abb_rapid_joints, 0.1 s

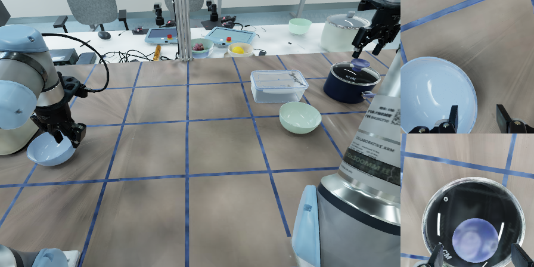R joints 56 -56 69 -104 -90 -43, 678 -658 162, 0 0 -100, 18 -98 0, 80. L joints -83 -88 -135 -41 101 24, 400 346 83, 6 22 -97, -24 -94 -22, 47. Camera -20 -39 535, 69 -1 -73, -4 -100 -3
T_ROB_R: MoveAbsJ [56.5,-56.1,69.0,-104.4,-89.5,-43.1], vmax, fine, tool0;
T_ROB_R: g_MoveTo 79.9;
T_ROB_L: MoveAbsJ [-82.9,-87.6,-135.0,-41.4,101.3,23.8], vmax, fine, tool0;
T_ROB_L: g_MoveTo 47.0;

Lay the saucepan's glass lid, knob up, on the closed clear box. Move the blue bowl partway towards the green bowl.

T_ROB_R: MoveAbsJ [56.5,-55.2,70.4,-106.6,-89.5,-43.0], vmax, fine, tool0;
T_ROB_R: g_MoveTo 80.4;
T_ROB_L: MoveAbsJ [-82.2,-90.6,-136.7,-36.6,101.3,24.6], vmax, fine, tool0;
T_ROB_L: g_MoveTo 28.3;
